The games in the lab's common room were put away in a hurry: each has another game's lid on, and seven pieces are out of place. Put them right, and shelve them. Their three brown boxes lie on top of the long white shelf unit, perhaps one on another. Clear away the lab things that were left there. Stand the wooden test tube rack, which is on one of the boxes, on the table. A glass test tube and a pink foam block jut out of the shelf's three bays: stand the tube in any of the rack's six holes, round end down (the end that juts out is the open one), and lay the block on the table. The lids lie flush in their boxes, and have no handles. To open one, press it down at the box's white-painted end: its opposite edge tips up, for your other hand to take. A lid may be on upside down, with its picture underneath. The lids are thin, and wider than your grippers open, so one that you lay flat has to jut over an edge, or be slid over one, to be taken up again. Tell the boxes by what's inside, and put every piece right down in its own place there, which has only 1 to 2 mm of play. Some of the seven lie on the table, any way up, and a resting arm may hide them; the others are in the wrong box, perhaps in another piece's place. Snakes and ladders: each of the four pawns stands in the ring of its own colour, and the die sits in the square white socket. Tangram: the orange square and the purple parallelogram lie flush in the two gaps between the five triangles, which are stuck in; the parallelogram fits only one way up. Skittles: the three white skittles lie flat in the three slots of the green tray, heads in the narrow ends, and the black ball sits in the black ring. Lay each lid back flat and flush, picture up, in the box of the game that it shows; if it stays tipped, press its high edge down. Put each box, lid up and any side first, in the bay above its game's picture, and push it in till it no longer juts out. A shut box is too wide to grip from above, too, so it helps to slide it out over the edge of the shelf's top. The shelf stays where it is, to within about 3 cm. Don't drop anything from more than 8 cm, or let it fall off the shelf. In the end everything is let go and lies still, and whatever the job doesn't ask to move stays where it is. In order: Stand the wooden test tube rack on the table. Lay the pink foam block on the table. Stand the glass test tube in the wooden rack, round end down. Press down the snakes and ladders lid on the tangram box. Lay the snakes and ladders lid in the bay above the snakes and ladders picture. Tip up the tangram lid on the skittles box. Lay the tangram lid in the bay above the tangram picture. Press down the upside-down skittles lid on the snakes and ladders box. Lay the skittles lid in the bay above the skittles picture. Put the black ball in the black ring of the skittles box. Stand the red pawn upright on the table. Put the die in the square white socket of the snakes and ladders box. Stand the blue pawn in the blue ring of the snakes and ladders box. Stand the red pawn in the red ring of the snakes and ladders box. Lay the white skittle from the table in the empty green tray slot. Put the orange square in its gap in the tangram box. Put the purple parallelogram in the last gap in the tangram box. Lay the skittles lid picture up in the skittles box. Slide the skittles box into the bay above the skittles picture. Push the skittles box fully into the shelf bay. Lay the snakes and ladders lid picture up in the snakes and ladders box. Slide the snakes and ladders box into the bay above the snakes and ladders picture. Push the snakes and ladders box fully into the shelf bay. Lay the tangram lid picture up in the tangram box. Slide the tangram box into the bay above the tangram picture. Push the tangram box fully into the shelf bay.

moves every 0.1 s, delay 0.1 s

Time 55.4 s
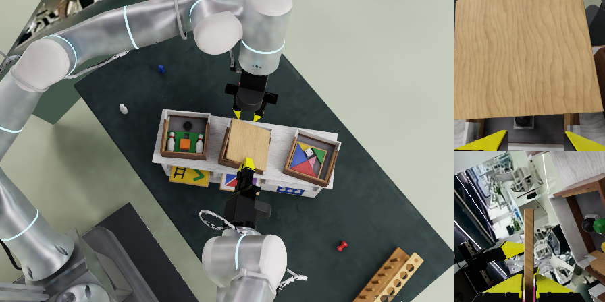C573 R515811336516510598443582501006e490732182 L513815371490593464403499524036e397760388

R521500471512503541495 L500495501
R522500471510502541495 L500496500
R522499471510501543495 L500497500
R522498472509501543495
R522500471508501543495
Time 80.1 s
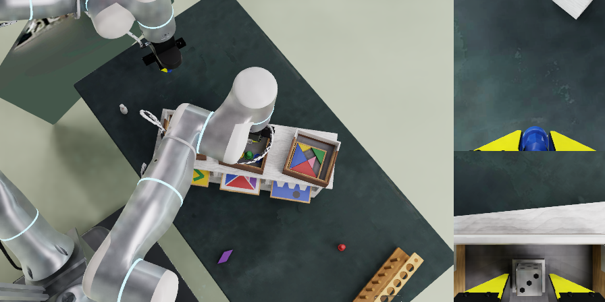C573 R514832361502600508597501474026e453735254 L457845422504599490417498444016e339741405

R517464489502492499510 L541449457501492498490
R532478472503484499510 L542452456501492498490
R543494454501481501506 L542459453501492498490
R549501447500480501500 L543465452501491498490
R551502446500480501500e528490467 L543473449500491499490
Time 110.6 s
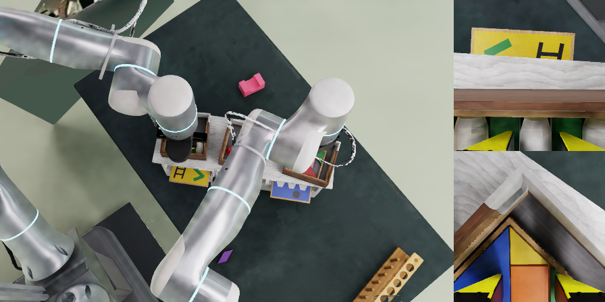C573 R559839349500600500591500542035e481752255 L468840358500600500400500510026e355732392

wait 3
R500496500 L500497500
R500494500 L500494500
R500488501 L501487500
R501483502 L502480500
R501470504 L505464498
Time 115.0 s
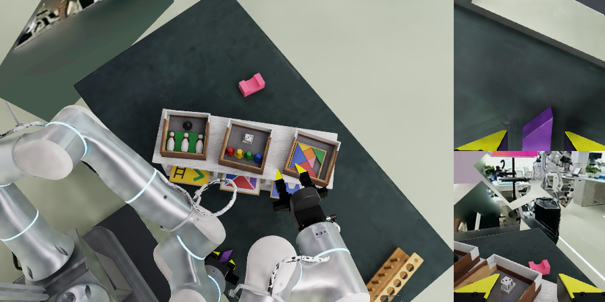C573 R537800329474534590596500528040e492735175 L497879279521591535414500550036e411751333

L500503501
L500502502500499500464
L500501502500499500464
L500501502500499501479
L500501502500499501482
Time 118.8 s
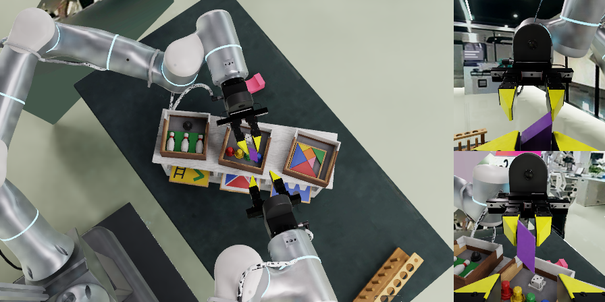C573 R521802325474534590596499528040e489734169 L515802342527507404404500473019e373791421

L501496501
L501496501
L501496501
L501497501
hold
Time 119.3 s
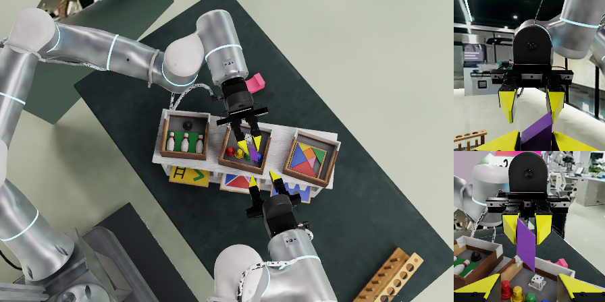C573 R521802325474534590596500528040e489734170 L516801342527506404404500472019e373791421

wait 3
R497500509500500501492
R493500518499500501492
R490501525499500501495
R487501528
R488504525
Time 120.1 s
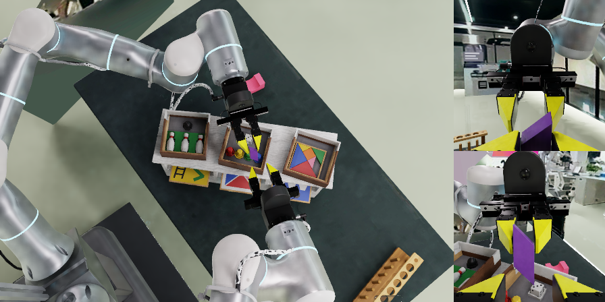C573 R519803333475534591596502526033e490733176 L516801342528506404404500472019e373791421

R490506521
R494505514
R497504508
R499502503500500500468
R500501501500500500468
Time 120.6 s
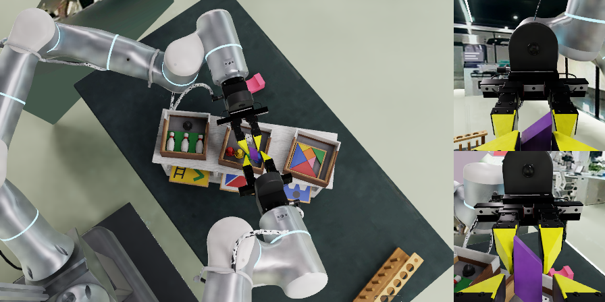C573 R516804339474534590596502527019e490732183 L516801342528506404404500472019e373791421

R500500500500500500482
R500500500500500500482
R500500500500500500482
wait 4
L500500500500500500522
L500500500500500500522
L500500500500500500518
hold
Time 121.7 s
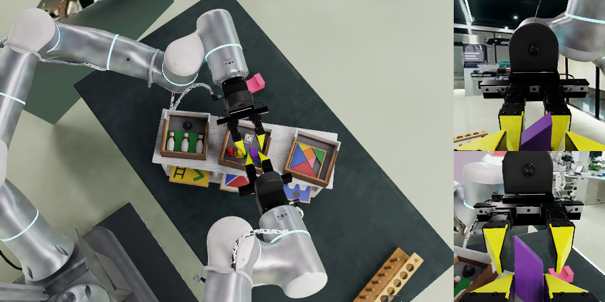C573 R516804339474534590596502527019e490732183 L516801342528506404404500472040e373791421

hold
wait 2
L497500510
L495499521
L493499542
L490499556
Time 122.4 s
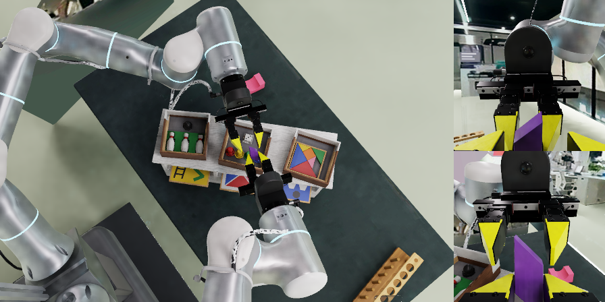C573 R516804339474534590596502527019e489731184 L513800346525506403403500475040e371789422

R510505500492503500490 L483506558512500501510
R520510500484506500490 L476512553522503502510
R532516500475509498490 L472511545529505501506
R541521499468512499490 L469510538533507500500
R550518500465514497490 L467510533535509500500
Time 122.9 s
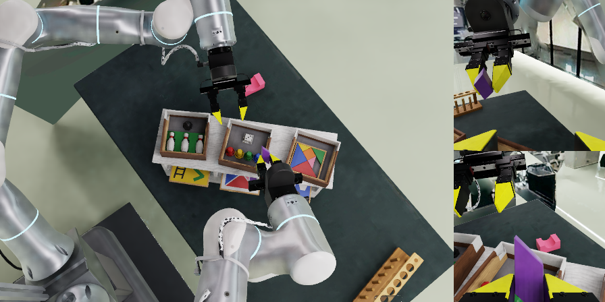C573 R528811338483562577599513511019e483727196 L498809367514541410401505487050e364777421

R556514502465514496490 L467508531535509501500
R556514504465514496490 L466508529534509501500
R555516504465515496490 L465510528534509500500
R556516509468514495490 L464509525533509500500
R559517513470513494490 L463508521532510501500
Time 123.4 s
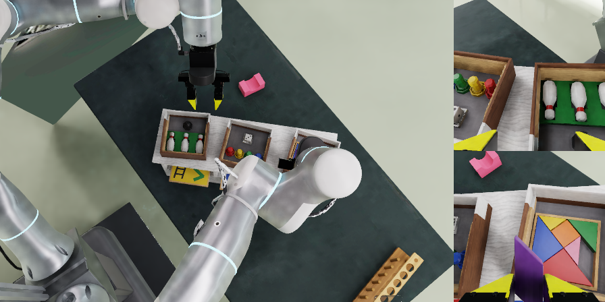C573 R554819337499598521597507475019e474731232 L479820383498589454401503510050e356757414

R543518505476510497490 L472506516523507501500
R525518497482507500490 L482505512514505500500
R512511495490504501490 L491505509507502500500
R507503501 L496502504
R502500501 L499500502
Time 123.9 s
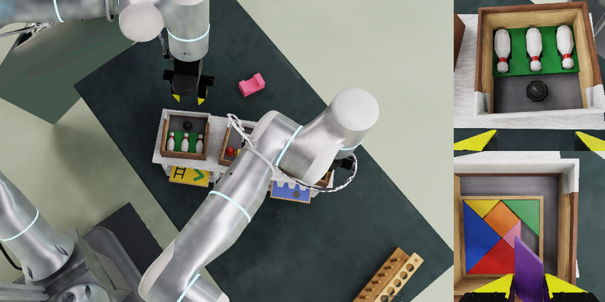C573 R562825336500600500594500466019e477745252 L472822386495595470401500516050e351749410

L500501502
L500501502
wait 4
R501508503
R501516505
R500525503
R498529500
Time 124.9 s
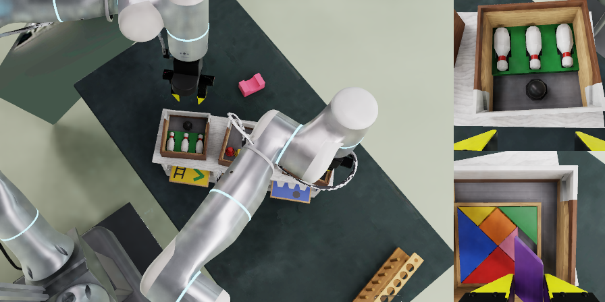C573 R563829338501600500594499466019e477746253 L472822387495596471401500516050e351749410

R497526497
R498521497
R500512498
R500507499
R500505500
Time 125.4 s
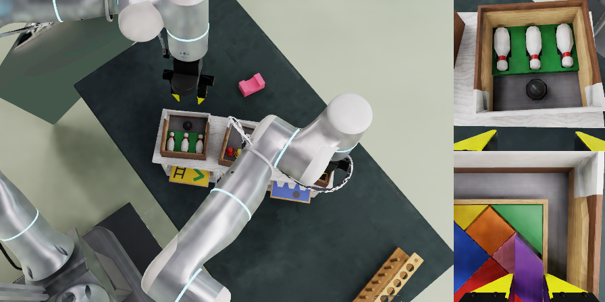C573 R563836338500600499594500466019e477748254 L472822387495596471401500516050e351749410

R500504500
R500505499
R500505499
R499506499
R500506499
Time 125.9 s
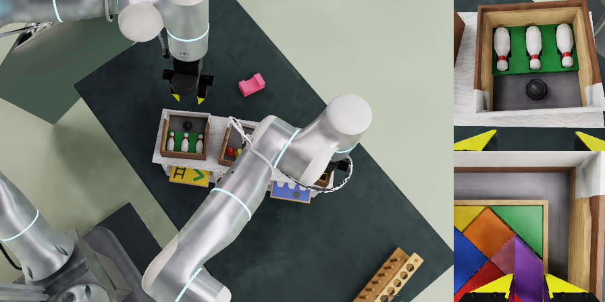C573 R563837338500600500594500466019e477748255 L472822387495596471401500516050e351749410

R500505499
R500503499
R499502499
R499502499
hold
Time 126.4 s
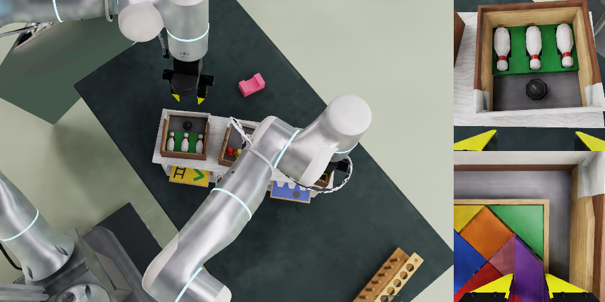C573 R563839338500600499594500466019e478748255 L472822387495596471401500516050e351749410

hold
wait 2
R501500500500500500514
R501500500500500500507
hold
hold
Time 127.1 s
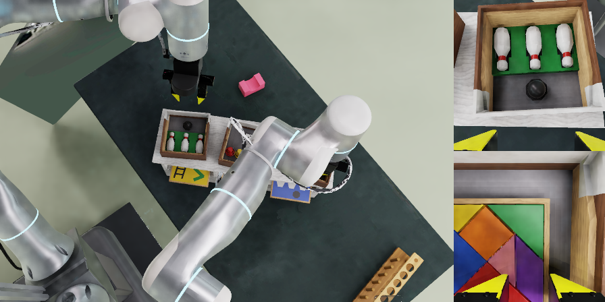C573 R563839338500600500594500466026e478748255 L472822387495596471401500516050e351749410

hold
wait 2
R500497500
R500494500
R500488501
R500483502
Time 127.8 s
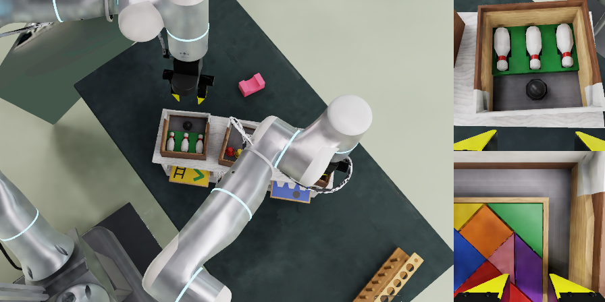C573 R563838337499600499594500466026e478748254 L472822387495596471401500516050e351749410

R501470503
R501458503
R496463498511506504500
R491475490520513509500
R487489474524517515500
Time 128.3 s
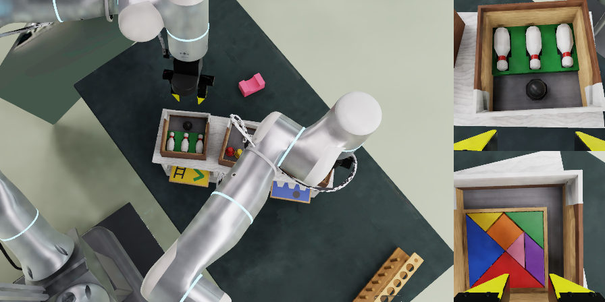C573 R561825338494599513591511459026e479742245 L472822387495596471401500516050e351749410

R486496469525519517500
R484501468526520518500e509470429
R482504470526519518500
R482510470525519518500
R481516472526519518500
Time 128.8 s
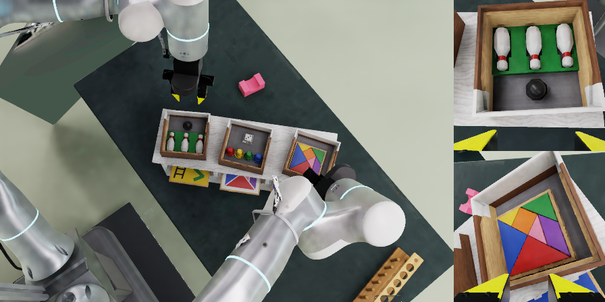C573 R555825328481577562564557448026e485730214 L472822387495596471401500516050e351749410

R482527471526519519500
R482535470526519520500
R485544470526520520500
R487549470526520520500
R490558467523520521500
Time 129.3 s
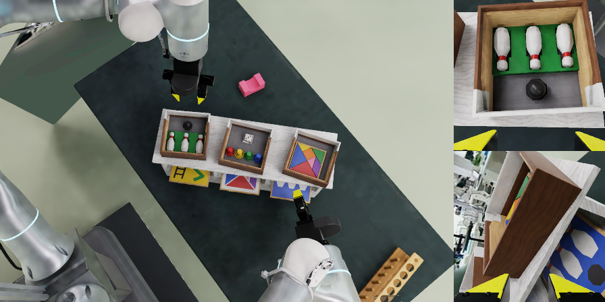C573 R546842317493526596523594476026e499739189 L472822387495596471401500516050e351749410

R494564463521521522500
R497545477518517517500
R497525491515513513500
R496508501509507506500
R495507499502502503500
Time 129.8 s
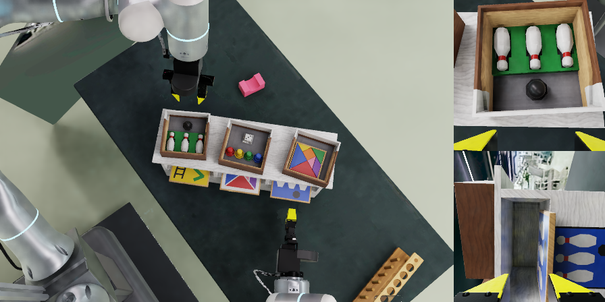C573 R545855311513500599501600500026e510752181 L472822387495596471401500516050e351749410

R497503500
R497499501
R497499501
R498499501
R498500501
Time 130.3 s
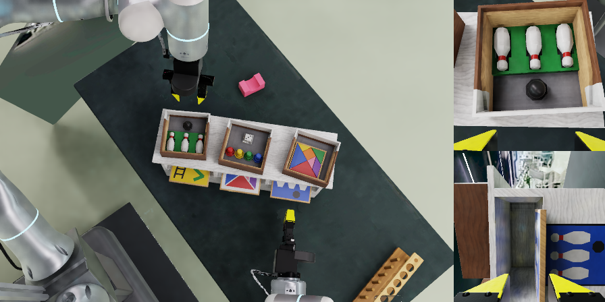C573 R544855311513500599500600500026e511754181 L472822387495596471401500516050e351749410

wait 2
R500506507
R501511514
R502511520
R503508522
R503503521
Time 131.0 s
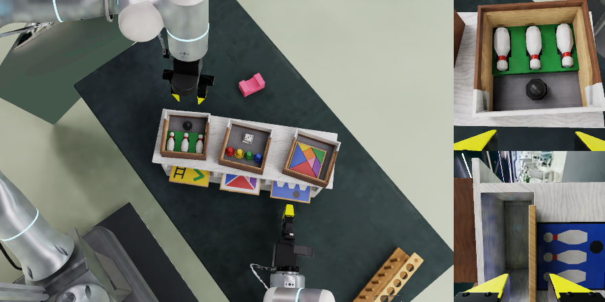C573 R545858317513500599499600500026e513756186 L472822387495596471401500516050e351749410

R503501518
R502499511500499499474
R501499505500499499474
R501499502500500499488
R501499502
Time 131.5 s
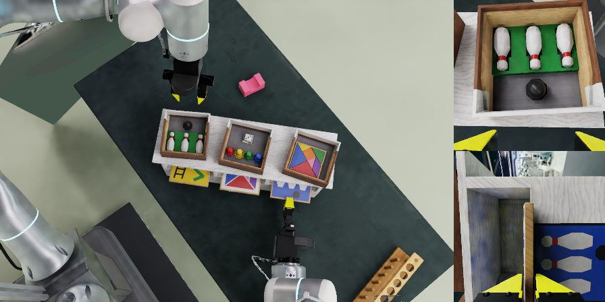C573 R545859321513500599500600500006e514757191 L472822387495596471401500516050e351749410

R501499502
R501499501
R501495496
R500492491
R497490471
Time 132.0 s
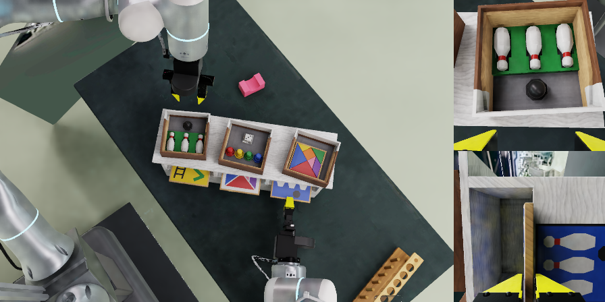C573 R545857319512500599501600500006e512755185 L472822387495596471401500516050e351749410

R494491454
R495491441
R495491436
R484475455499502501496
R472460475498502501496
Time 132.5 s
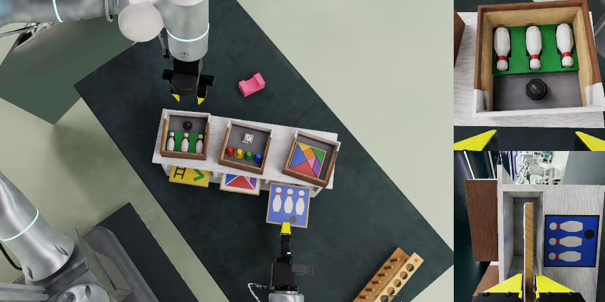C573 R541854297513503599500600497006e505750169 L472822387495596471401500516050e351749410

R458441500499499500496
R452434511499498500495
R450437523499497499495
R450443530499497499496
R452455540499497499496
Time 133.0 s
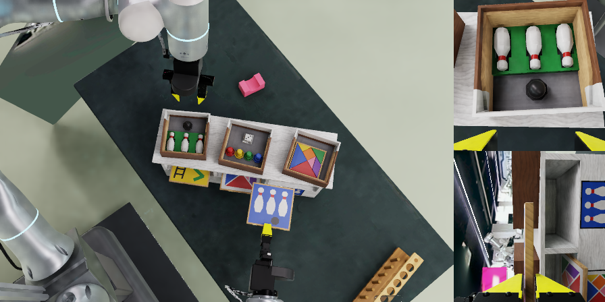C573 R522831301514510599497599490006e493742157 L472822387495596471401500516050e351749410

R453463548498497499495
R452476552496496499495
R451481555496496498495
R448489552496497499495
R445494549495497500495
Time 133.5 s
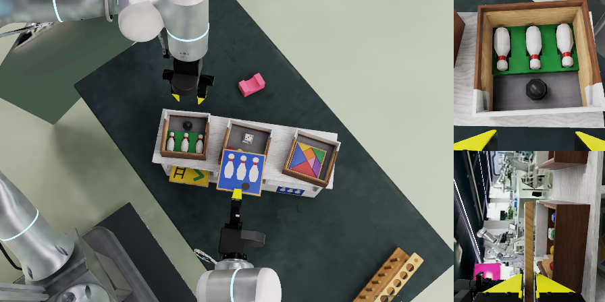C573 R500818324512516598498599484006e491736171 L472822387495596471401500516050e351749410

R443499545494497500495
R442500545494497500495
R443503543494497500495
R444504542494497499495
R460504529495498499496
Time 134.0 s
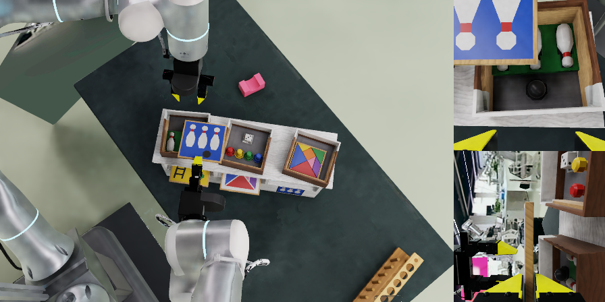C573 R472818346509526596496597474006e487729194 L472822387495596471401500516050e351749410

R474502518497498499495
R491502508
R498501503
hold
hold
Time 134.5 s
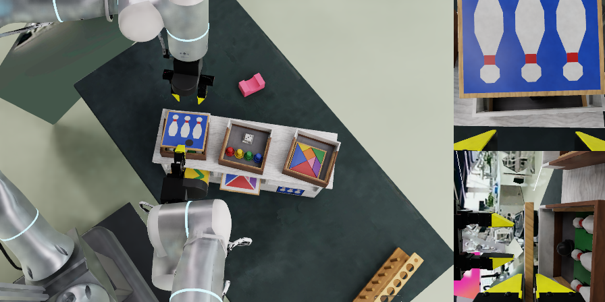C573 R468818350508528596498596472006e483727203 L472822387495596471401500516050e351749410

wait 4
R498505502500499500495
R495511505499498501495
R496514504
R497513502
R499511500
R500513499
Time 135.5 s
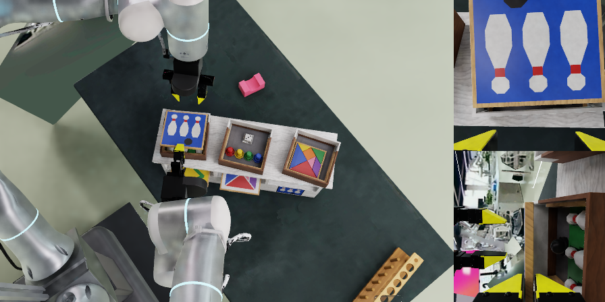C573 R466823352506528596497596472006e483727206 L472822387495596471401500516050e351749410

R500512499
R501512500
R501510501
R500508502
R500505501500499500514
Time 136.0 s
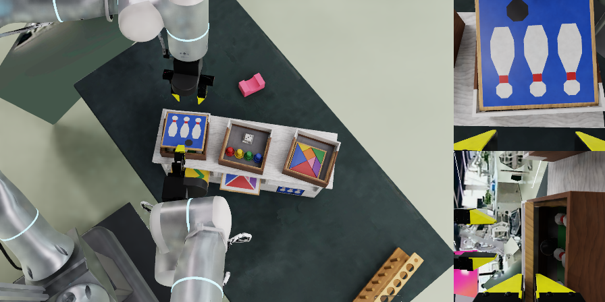C573 R466826352506529596497596471006e483728208 L472822387495596471401500516050e351749410

R501503501500499500506
hold
hold
hold
hold
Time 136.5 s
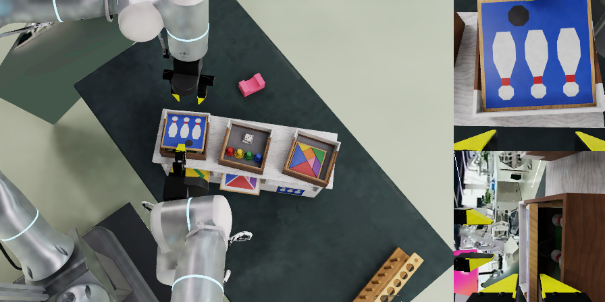C573 R467827352505529596497596471012e484728208 L472822387495596471401500516050e351749410

hold
R498500493
R498500487
R497500479
R497500475
R496499475
R496498476
